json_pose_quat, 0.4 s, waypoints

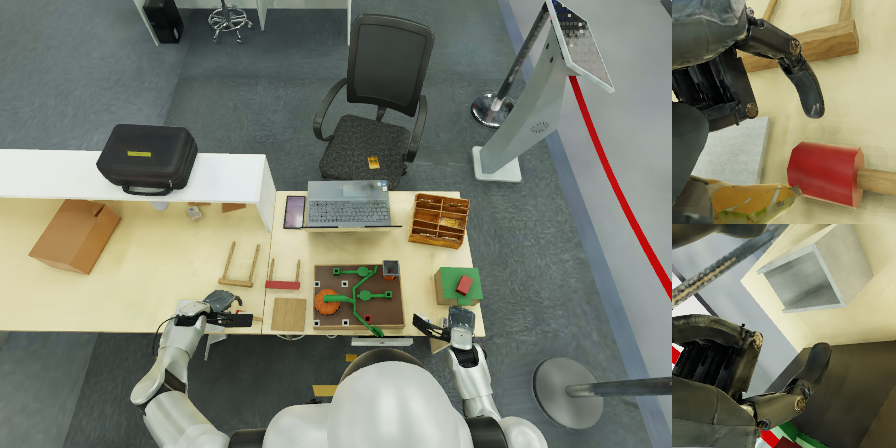R 316 -349 45, 1 -19 -98, 96 -26 6, 74, tips 23 93 133, 19 173 136, 2 107 74, -20 110 78, -39 109 74. L 389 401 40, -24 -14 -96, -96 16 22, 47, tips 55 -105 119, 62 -159 129, 28 -105 68, 7 -114 72, -12 -119 68. Camera 79 48 1291, 46 -1 -89, -4 -100 -1
{"right": {"position": [0.316, -0.349, 0.045], "rotation": [0.078, 0.793, 0.601, -0.055], "gripper": 0.074, "thumb": [0.023, 0.093, 0.133], "index": [0.019, 0.173, 0.136], "middle": [0.002, 0.107, 0.074], "ring": [-0.020, 0.110, 0.078], "little": [-0.039, 0.109, 0.074]}, "left": {"position": [0.389, 0.401, 0.040], "rotation": [0.137, 0.648, -0.749, -0.026], "gripper": 0.047, "thumb": [0.055, -0.105, 0.119], "index": [0.062, -0.159, 0.129], "middle": [0.028, -0.105, 0.068], "ring": [0.007, -0.114, 0.072], "little": [-0.012, -0.119, 0.068]}}

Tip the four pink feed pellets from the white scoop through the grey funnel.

{"right": {"position": [0.317, -0.351, 0.045], "rotation": [0.080, 0.793, 0.601, -0.056], "gripper": 0.078, "index": [0.019, 0.172, 0.136]}, "left": {"position": [0.390, 0.401, 0.040], "gripper": 0.052, "index": [0.061, -0.158, 0.129]}}
